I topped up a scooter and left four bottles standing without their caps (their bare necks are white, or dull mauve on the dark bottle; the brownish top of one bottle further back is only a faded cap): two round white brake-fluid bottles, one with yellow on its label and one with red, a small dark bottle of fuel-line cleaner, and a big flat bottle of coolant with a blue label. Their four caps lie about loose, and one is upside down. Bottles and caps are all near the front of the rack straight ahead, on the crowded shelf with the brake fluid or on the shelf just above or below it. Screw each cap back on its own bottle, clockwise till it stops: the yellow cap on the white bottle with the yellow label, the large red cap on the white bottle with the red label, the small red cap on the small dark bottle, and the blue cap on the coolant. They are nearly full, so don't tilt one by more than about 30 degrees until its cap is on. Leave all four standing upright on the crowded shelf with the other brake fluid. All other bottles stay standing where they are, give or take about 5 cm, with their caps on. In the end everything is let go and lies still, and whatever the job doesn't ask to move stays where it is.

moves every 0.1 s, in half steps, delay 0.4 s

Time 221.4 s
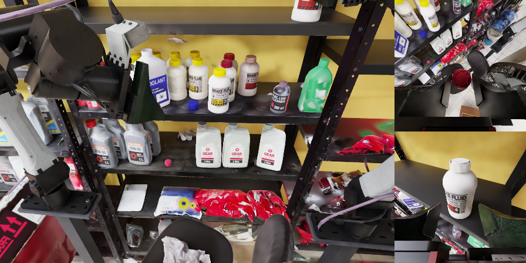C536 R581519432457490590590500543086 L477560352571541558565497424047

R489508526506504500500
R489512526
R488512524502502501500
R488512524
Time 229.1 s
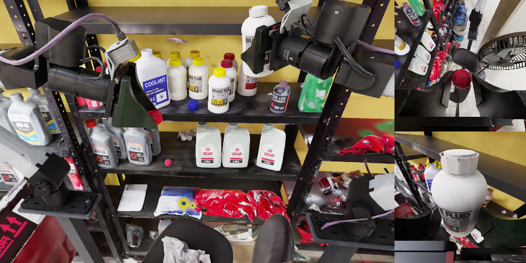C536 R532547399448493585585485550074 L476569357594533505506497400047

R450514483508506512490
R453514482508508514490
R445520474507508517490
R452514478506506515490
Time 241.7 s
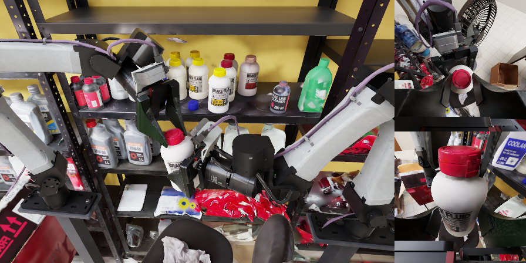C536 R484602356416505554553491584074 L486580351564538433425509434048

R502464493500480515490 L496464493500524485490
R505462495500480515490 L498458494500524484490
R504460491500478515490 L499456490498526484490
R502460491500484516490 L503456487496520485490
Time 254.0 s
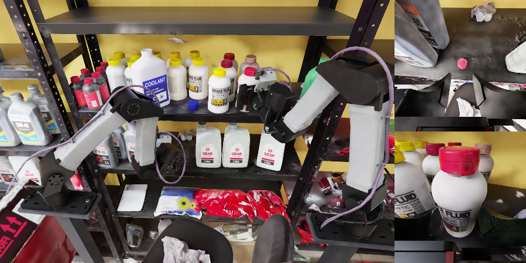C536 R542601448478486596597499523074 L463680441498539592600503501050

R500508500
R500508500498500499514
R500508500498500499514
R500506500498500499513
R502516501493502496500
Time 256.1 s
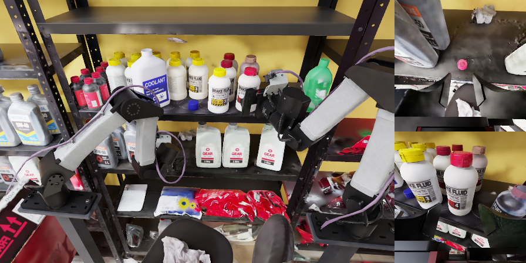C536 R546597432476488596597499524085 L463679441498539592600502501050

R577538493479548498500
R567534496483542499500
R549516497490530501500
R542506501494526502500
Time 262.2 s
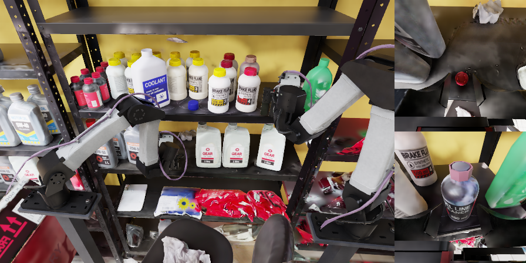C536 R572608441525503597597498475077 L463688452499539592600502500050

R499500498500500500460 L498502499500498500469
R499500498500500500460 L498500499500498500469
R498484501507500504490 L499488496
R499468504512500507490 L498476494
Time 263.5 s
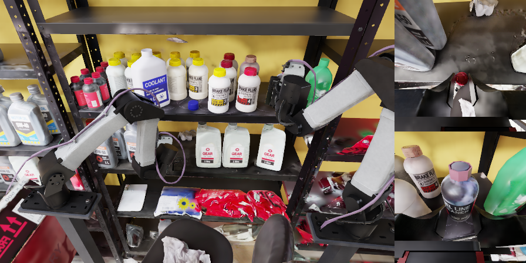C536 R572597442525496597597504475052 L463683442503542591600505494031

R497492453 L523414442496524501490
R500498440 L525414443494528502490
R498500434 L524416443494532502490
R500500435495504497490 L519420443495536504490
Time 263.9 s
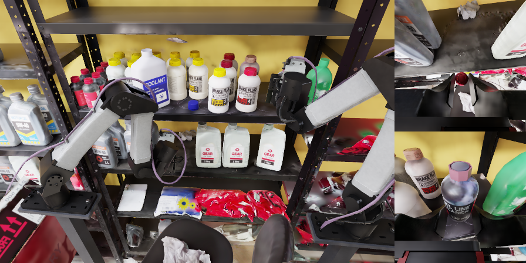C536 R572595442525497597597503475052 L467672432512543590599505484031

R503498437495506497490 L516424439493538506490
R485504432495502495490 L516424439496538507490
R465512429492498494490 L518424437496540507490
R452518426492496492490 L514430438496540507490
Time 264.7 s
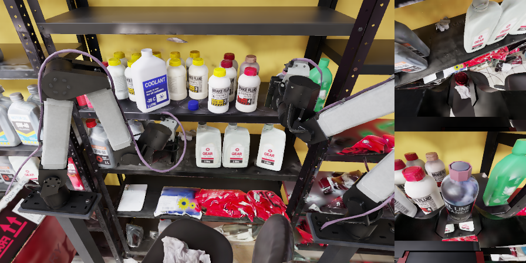C536 R564591426519495598598505482052 L477646417539544581590501456031

R451518437494494493490 L502442433498542507490
R452518439496494493490 L500446434498542509490
R448520440496494493490 L499446432500542506490
R446522442496492493490 L501444431500542506490
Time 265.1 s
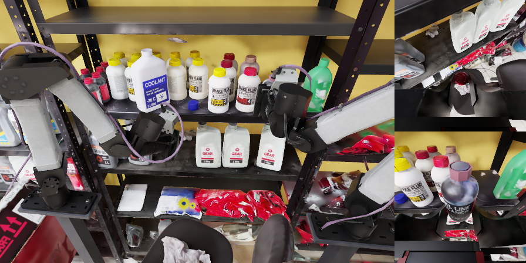C536 R552592417509496600600503491052 L480634409553544573581500441031

R443516443496492495490 L504438432501542504490
R441506446498492499490 L506430432501542502490
R437500445500492500490 L510420433501542498490
R439502445500492500490 L512414432503542495490
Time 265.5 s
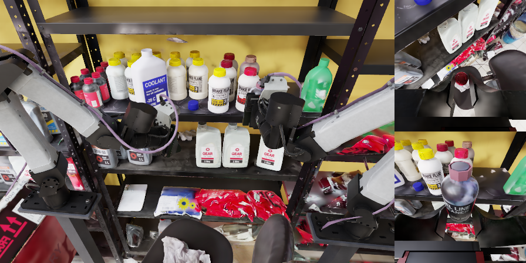C536 R541594407500498600600500500052 L481625401564544563570501428031

R441508444500490500490 L510412431503542495490
R441506444498490501490 L505412430503544495490
R440504442498490501490 L503412429503542495490
R438504441499490502490 L498410428503542495490
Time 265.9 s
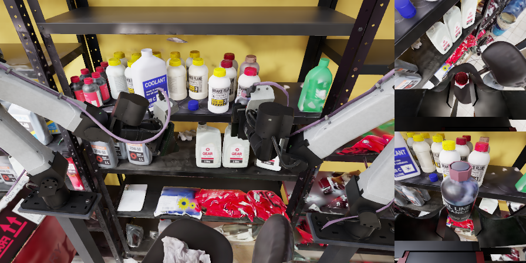C536 R529596398490499599599498510052 L481616392574545550556501417031

R439512440498490499490 L496410426503544495490
R441518440498490499490 L492410427503544495490
R441516440498490501490 L490408426503542495490
R441516438498490501490 L487408423503542495490
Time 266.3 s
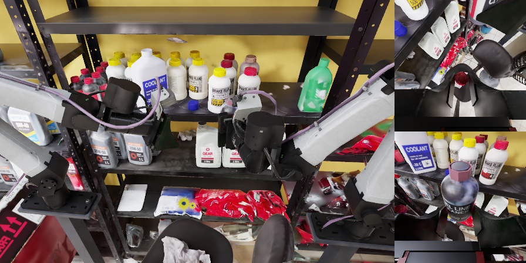C536 R517596389480499598598498520052 L483605383582544536540500409031

R441516438498490501490 L483408424502542493490
R440514436497490503490 L479408425502542493490
R442514435497488503490 L475408426502542493490
R448518440496490501490 L476412428502542491490
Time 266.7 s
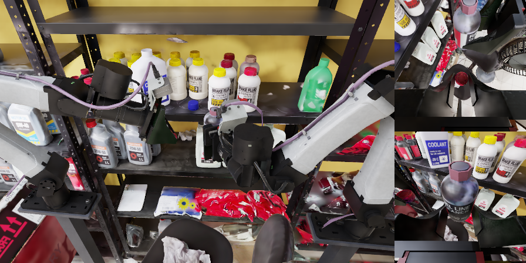C536 R506598380471500596596496529052 L483593373588543521523500403031

R467518455497494497490 L476430444502534491490
R473520462499496496490 L477454463500524494490
R478522465498496494490 L480468474500516494490
R475522463498496494490 L484470480502512493490
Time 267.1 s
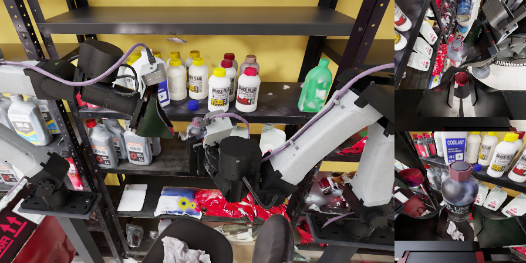C536 R495599370462500592592498538052 L483582363590543506506500400031

R480518466498496494490 L487466483501510489490
R484518471498498494490 L490462486501510489490
R489520476500498494490 L490462488501508487490
R490522478500498492490 L491464490501506489490
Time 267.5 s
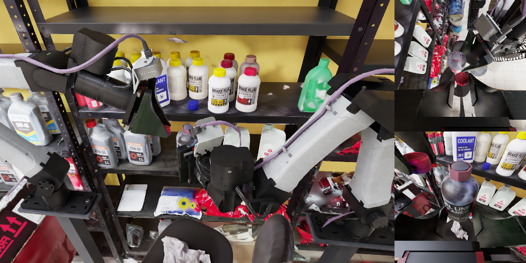C536 R489601364457500591591499543052 L481579359590544498498500400031

R492520477500498492490 L494476493502504491490
R489516476500498494490 L499488496
R487516475500498494490
R492520479500498494490
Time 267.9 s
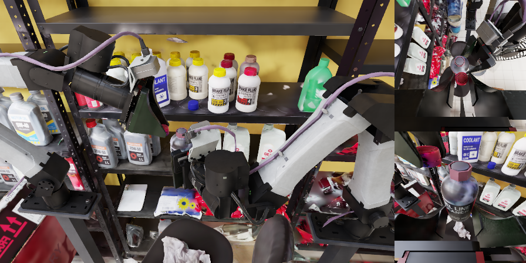C536 R486601361455500589589500545052 L480577358591542496495500400031

R498516486500500494490
R501514489
R501514489
R501514489
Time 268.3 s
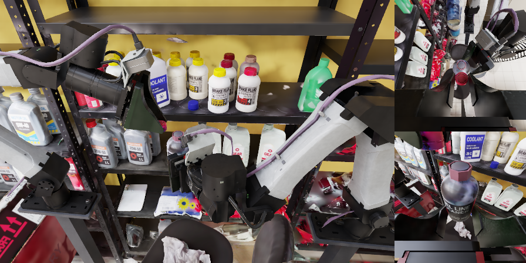C536 R484602359454500589589499546052 L480574358592540495494501400031

R501514489
R502512491
R505508495
R506506498
R504502501
hold
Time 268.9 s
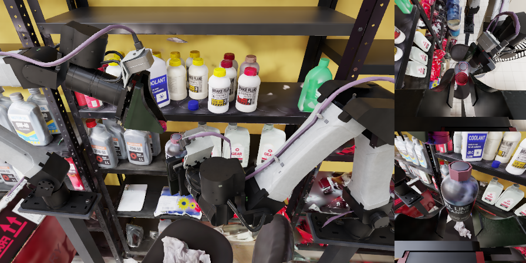C536 R483603358453501588588498547051 L480574358592540495494501400031

hold
hold
hold
L517506495
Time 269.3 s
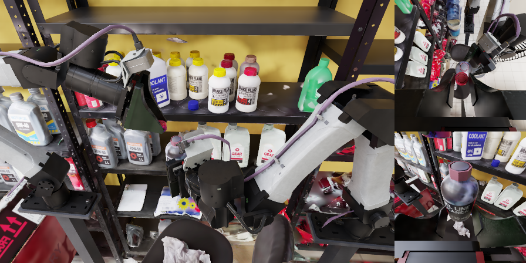C536 R484604358454501589589497546051 L480574357592540495494501400031

L535510490501500496490
L549512488502498493490
L551508490502496491490
L537508500502494493490
L523514506501492496506
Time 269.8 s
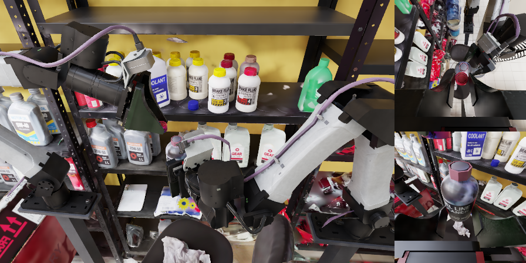C536 R484604358454501589589497546051 L481575357592540493493501400031

L510518512499492498500
L503526512500492500500
L501532510501494502500
L501536510501494502500
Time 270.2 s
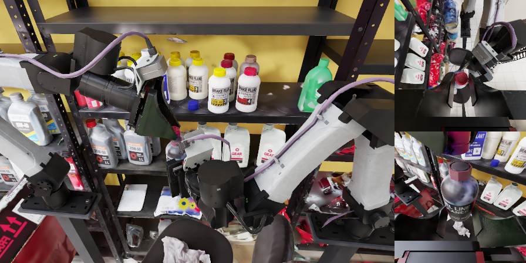C536 R484604358454501589589497546051 L487575353593537491490502401031

L501534510500494500500
L501530510500494500500
L498532509499494502500
L494538510499494504500
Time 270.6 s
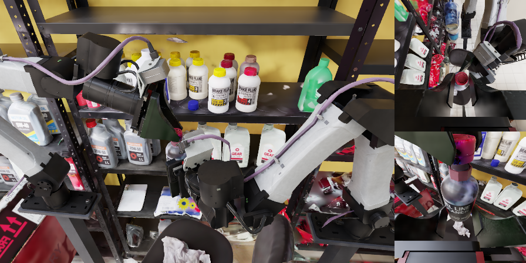C536 R484604358454501589589497546051 L488577353593536492490502401032

L492544508500494506500
R501496502 L490546509498494509500
R499494502 L486546510499494511500
R499494502 L484546511499494513500
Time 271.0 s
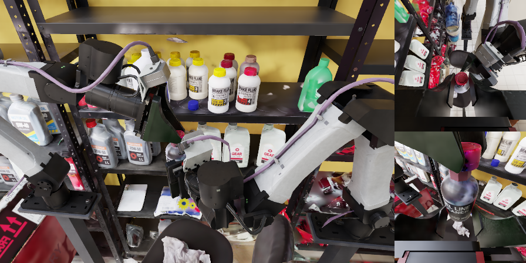C536 R484604357454502589589496546051 L490578354594534492491503400032

R499494502 L482546509500494515500
R501494502 L482546509500494516500
R499494502 L482546509500494516500
R500494500 L482546509500494516500
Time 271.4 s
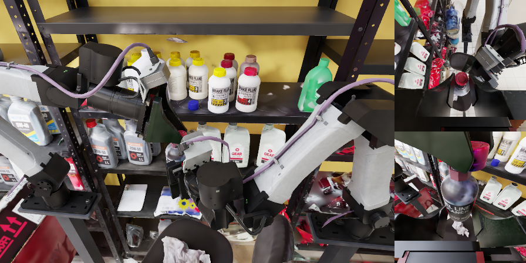C536 R484604357454502589589495546051 L491578354595530492491503400032

R500494500 L484546509499494517500
R500494500 L485544506498496515500
R500494500 L489544505498498515500
R500494500 L490542503498498515500
R498494501 L494538500500498515500
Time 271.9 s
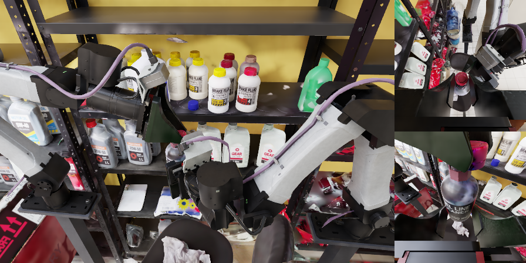C536 R484604357454502589589495546051 L490578354595529493492503400032

R498492499 L494532500499500513500
R495492497 L494528500499500511500
R495494497 L500510500
R498494501 L499508498
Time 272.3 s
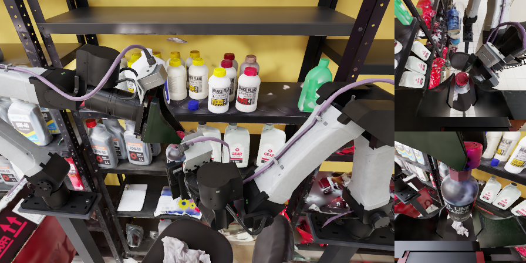C536 R485605358455502589589495545051 L489579354595530494493503400032

R498492501 L499506498
R498494499 L499504496
R498494499 L499504498
R498494499
R498494499
R496490499499498504490 L492512494500508508500
R496486499498498507490 L484520488499514513500
R496484499499498511490 L477530484499520519500
R493480498497498513490 L469538480499526525500
R496478499498500515490 L466538474499538525500
R498478501498502515490 L465540470498548523500
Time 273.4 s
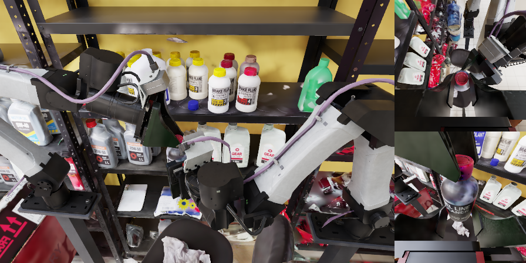C536 R484605358454502589589496546051 L489582355594534494493503400032

R503478503497504513490 L467538472498552521500
R505480505497506513490 L470536473497554519500
R508482506497508511490 L472532475497554518500
R508482506497508511490 L472526475497554513500
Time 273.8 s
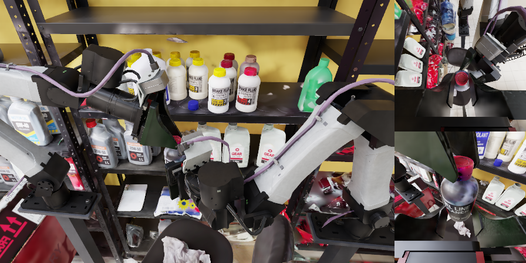C536 R483604357451502587587497549051 L487582354592536485483501401032

R505482503499502511490 L476520475499554511500
R500484500498496509490 L479516477500554506500
R496486495500480506490 L482510480501552502500
R493490490499464502490 L486506481502552499500
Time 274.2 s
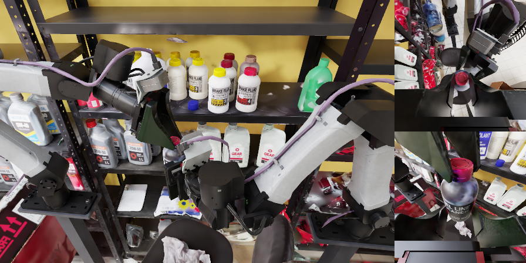C536 R482604356450502587587498550051 L487583353586537466463500407032

R495490491500456500490 L487498485503550495500
R496484495500454500490 L494486493506546490500
R493482496498456501490 L490484494506542490500
R494486493498460501490 L490484494506538492500
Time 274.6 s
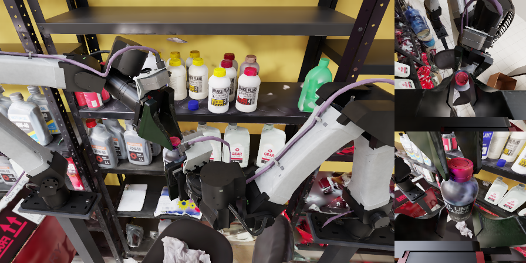C536 R482605356447502585585498553051 L486584352576537447443500418032

R494488493500464500490 L490486494505534495500
R496490495500466500490 L493490496505532495500
R499492496500468500490 L493490498504528493500
R501492498501470502490 L493490498506528492500
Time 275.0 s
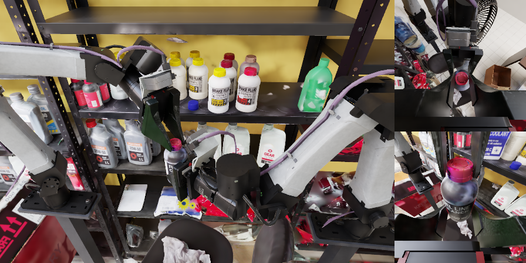C536 R483605356433504575575497567051 L486584351565537434429500430032

R501492496501470502490 L495488497506526492500
R500490494501472502490 L495488497504524493500
R499490490501468502490 L498486499504522493500
R496490487501462502490 L501486502504518491500
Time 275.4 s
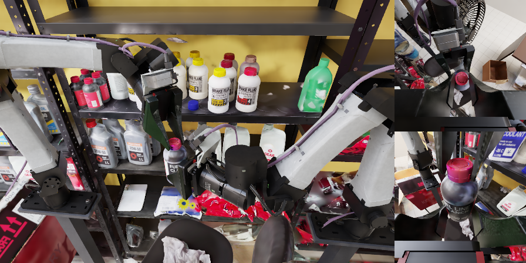C536 R482605355422505562562499578051 L485584351553538424418499442032

R500490484501454502490 L507484504504512491500
R498492480502448501490 L512486505504506491500
R499492475502444501490 L513484503504504491490
R500490471502440501490 L513484501503504489490
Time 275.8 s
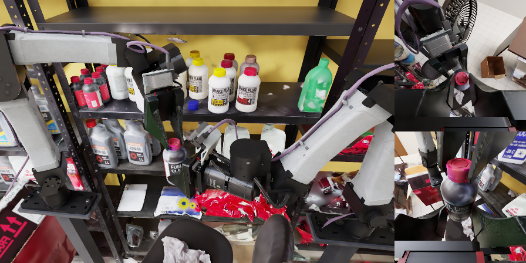C536 R482605355415506552552500585051 L485584351545538419413499451032

R503490472503442503490 L513482501505504488490
R503490474503444503490 L512482497505504488490
R505490482503460503490 L512482492504506486490
R506488490505478503490 L511480489503508487490
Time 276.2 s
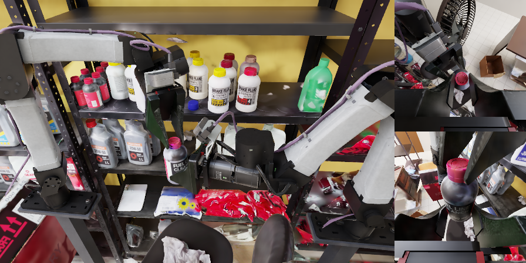C536 R482605355408507538538501592051 L485584352543539419412498452032

R505486488505486503490 L511480489501508487516
R506488490505488503490 L511482489501508487516
R504494493504492501490 L511486495501504487512
R506512498503494497490 L509486510501498489500
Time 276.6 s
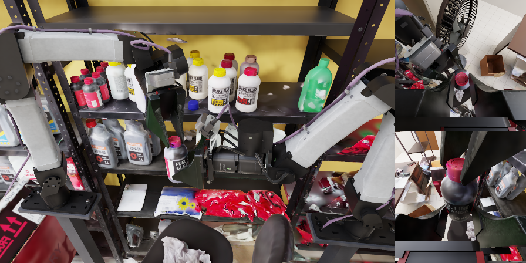C536 R483606356402508521521504598051 L485584354544540420413498451032

R506514500 L508488512502496491500
R506516500 L508488512502496493500
R507518504501500496490 L505478509501496496500
R506520507 L500472508
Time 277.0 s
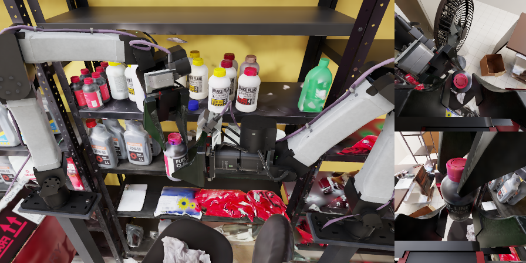C536 R482602355401504517517503599051 L485584350541539418410500456047

R507524504499502496490 L498470507499498498500
R508536506498512492490 L495474504
R510544507497522488490 L495476504
R514554513496530485490 L497480503
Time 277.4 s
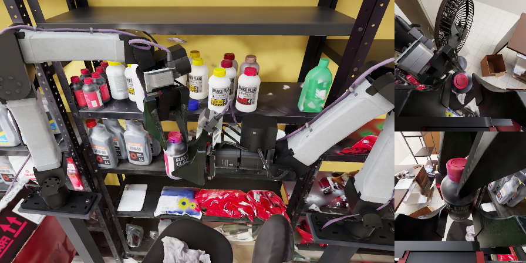C536 R482600355401501516516502599051 L486583351542539418410502456047

R513560511495526483490 L497484503
R515566508495532481490 L497484503499498502508
R516572506495538481490 L497482503498498501508
R516574504494534479490 L497484503498498501505
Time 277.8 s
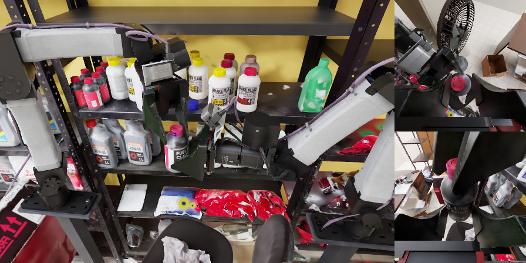C536 R482597358402496521521501598051 L486579351542539418411503455047

R514574506494524479490 L499490504
R513574511496518478490 L499492504
R510572507496512478490 L499494504
R509574502496508478490 L499494502
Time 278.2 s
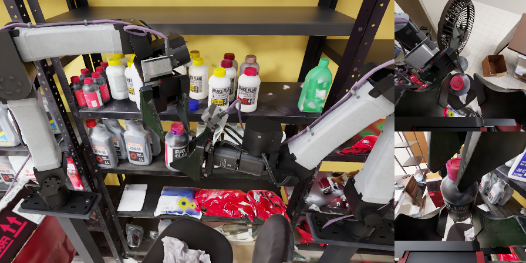C536 R483596357406495533533502594051 L486577351543538418411504455054

R509574502495508476490 L497494503
R510568499496506478490 L498494501
R507548496498502484490 L498496501
R505528495497498488490
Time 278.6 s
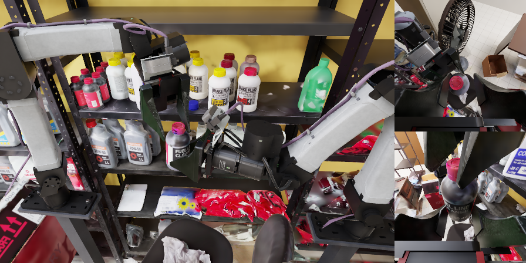C536 R483596358408494538538503592051 L486576351543538418411504455054

R501516496498498492490
R499508496
R499502496
R497496497
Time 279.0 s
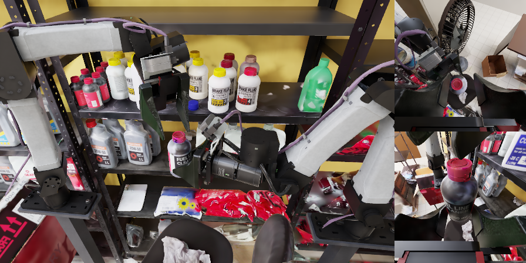C536 R484604359409502542542500591052 L486576351543538418411503455054

R497494497
R497494497
R497494497
R497492497
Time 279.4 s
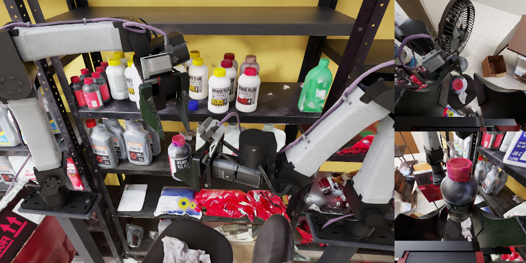C536 R485606359410505542542499591052 L486576351543538418411503455054

R497494497
R498494499
R498494499
R498494501
R498494501
R519490522501502502490 L488490516502490499526
R539484543501506502490 L478482531501478498526
R557480561501508502490 L467474545503470495516
R550482552501508502490 L473474530504478493500
R550486550502508499490 L480480533506478490500
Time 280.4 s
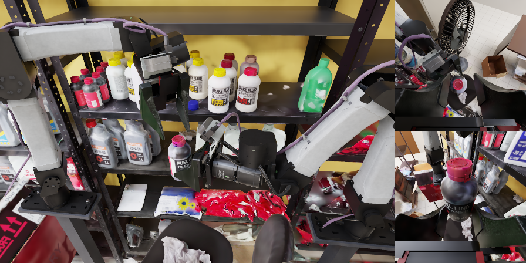C536 R485606359409505542542500591052 L486576352543538418411503454060

R553496547501506498490 L482496538505476495500
R567500560501508496490 L477502550503468495500
R553498547501506498490 L486496537505476495500
R551496542501504498490 L488496537508476492500
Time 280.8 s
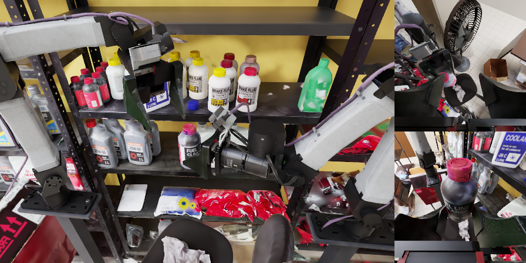C536 R490603366412503546547501589052 L481572357553537424417503444080

R556500542501504496490 L489500543509474493500
R570500557501508496490 L482508555507468494500
R553500541501506496490 L489504543509476493500
R550500536501504496490 L490506544509474493500
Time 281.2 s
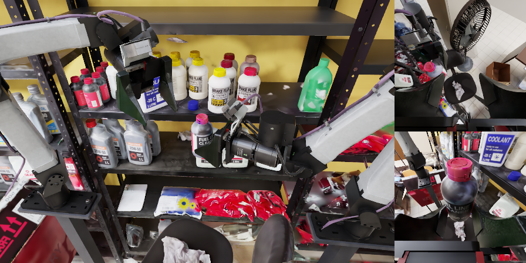C536 R499601375414503552552501586052 L477571363564536432426504432080

R556504536500504494490 L488508547509472495500
R573504552500508494490 L483512559509466495500
R556504536501506496490 L490506546511474495500
R552504531501504496490 L490508546511474495500
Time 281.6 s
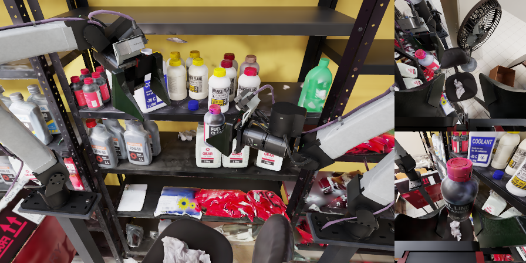C536 R507600383417502556556501583052 L474572369573534441436504423080

R557508532500504494490 L490512553511470495500
R573504544500506494490 L484516563511464495500
R555502532503504495490 L491508548511472495500
R551504525501502496490 L491506550513472494500
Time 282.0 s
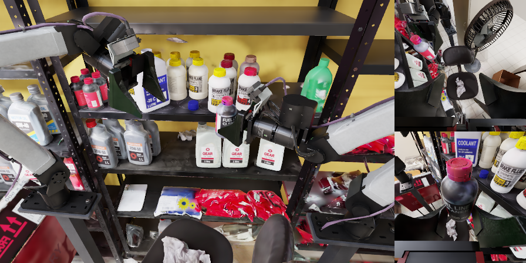C536 R516598391421502561561502579052 L471572375581532451447505415080

R557508525500502494490 L489508555511468495500
R575504537500506494490 L481514566511462495500
R557502525503504495490 L488508553512470497500
R552504521502502493490 L488506553513470494500
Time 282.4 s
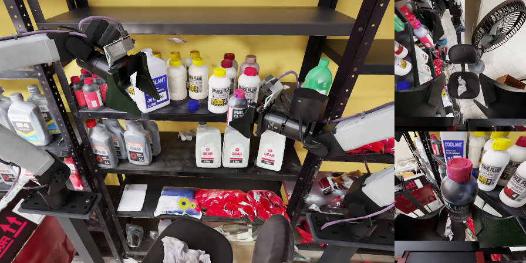C536 R525597399425502566566502575052 L468574381587531461458505409080

R558506521500502494490 L487508558511468495500
R576502533500508494490 L479514566511462495500
R557500524503504495490 L487506556513470494500
R551498519503502495490 L487504556513470494500
